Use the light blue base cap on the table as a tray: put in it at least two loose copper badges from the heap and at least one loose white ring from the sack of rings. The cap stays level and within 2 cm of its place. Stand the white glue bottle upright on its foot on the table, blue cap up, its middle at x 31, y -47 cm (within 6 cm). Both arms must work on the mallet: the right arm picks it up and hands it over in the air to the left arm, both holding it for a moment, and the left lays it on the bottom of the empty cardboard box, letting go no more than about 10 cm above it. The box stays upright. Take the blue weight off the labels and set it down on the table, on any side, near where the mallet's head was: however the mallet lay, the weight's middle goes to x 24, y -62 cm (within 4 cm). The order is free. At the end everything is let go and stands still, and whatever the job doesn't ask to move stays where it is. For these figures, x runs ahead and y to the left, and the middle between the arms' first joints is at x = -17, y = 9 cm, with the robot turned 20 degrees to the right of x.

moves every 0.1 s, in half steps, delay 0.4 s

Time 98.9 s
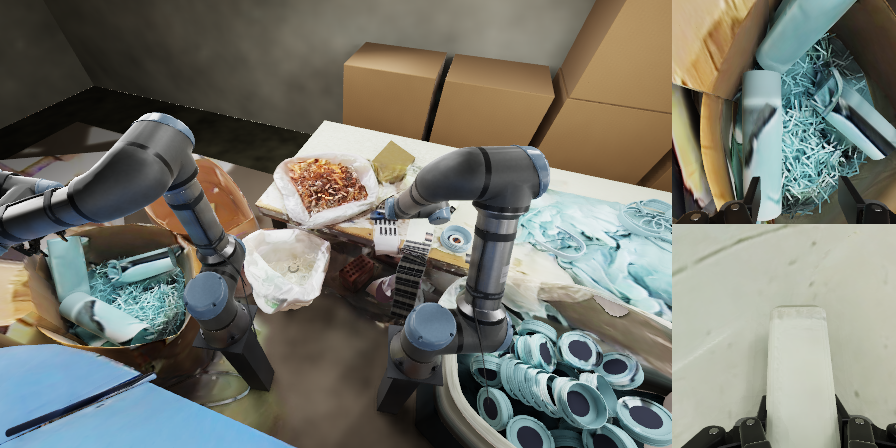C548 R621737479545584532558500419048 L278693393484598507540500592062

R490418503503516522490
R483400510508530541490
R474412514511544563490
R468430517513554577490
R462446519514562587490
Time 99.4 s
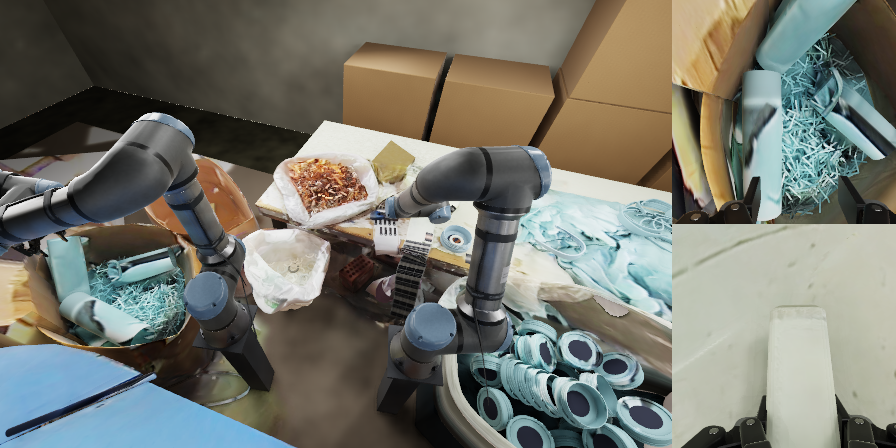C548 R621734479544584531558500418048 L278693393484598507540500592062

R460456520514566591490
R459462522515568593490
R459464524515568595490
R459466524517568595490
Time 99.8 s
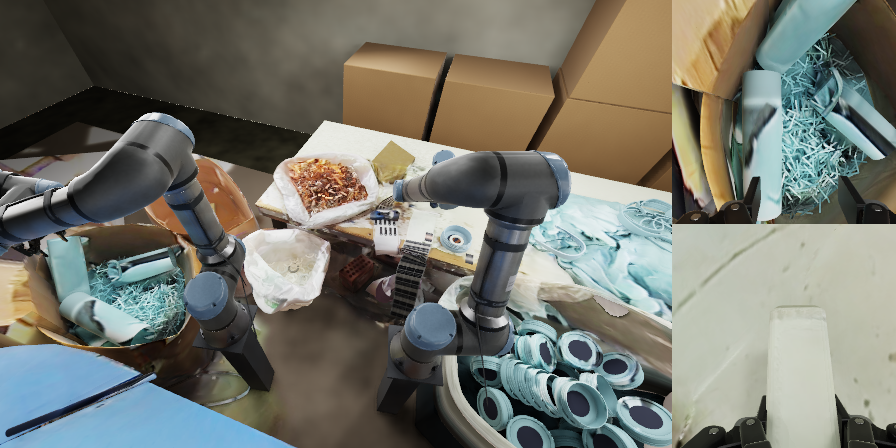C548 R618725481529591529542515411048 L278693393484598507540500592062

R459468524515568595490
R461468524515568595490
R461468526515568595490
R461468526515568595490
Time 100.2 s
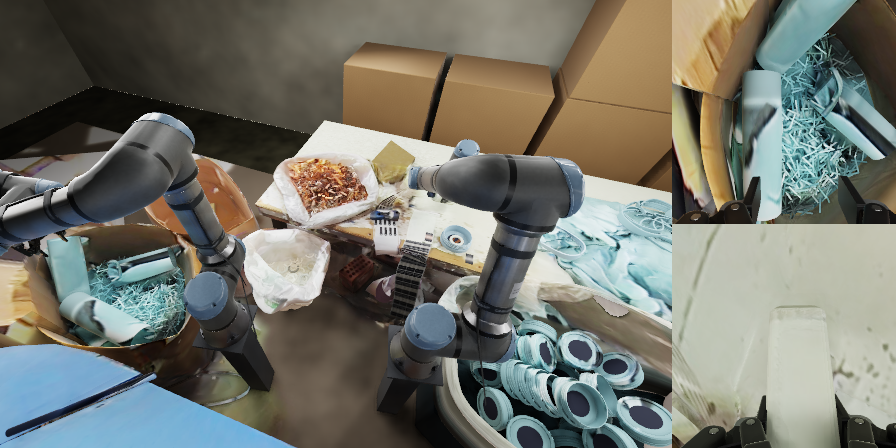C548 R613720483501595531507531405048 L278693393484598507540500592062

R461468526515566595490
R461468524515566595490
R463468523515566595490
R466490519514558585490
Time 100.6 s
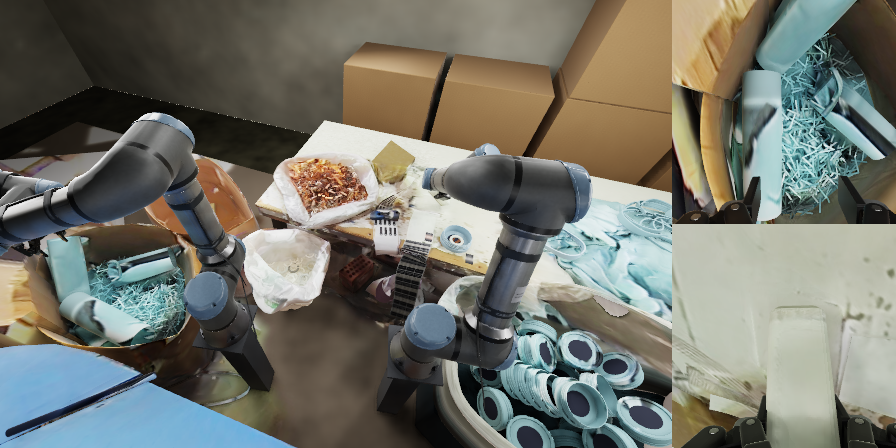C548 R608717486475588541467532411047 L278693393484598507540500592062

R472512514512552575490
R479532507509536553490
R486544502505522534490
R492544499503512520490
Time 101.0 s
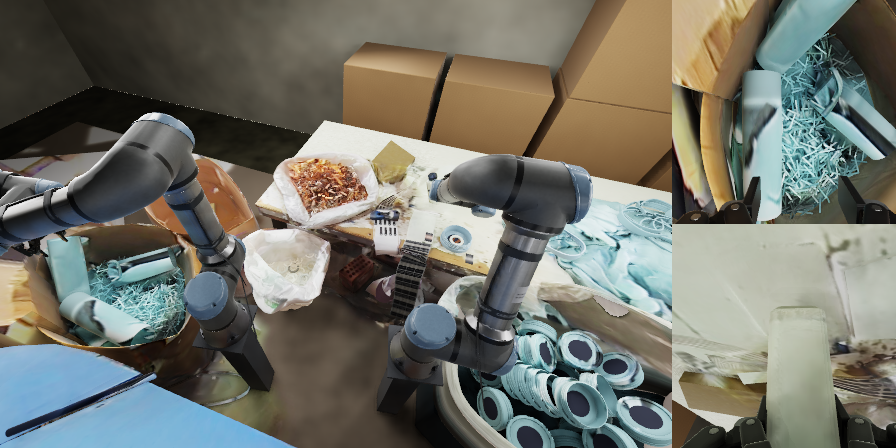C548 R604713490457570557434518427047 L278693393484598507540500592062

R496542499501506510490
R498532498
R498520498
R498512498
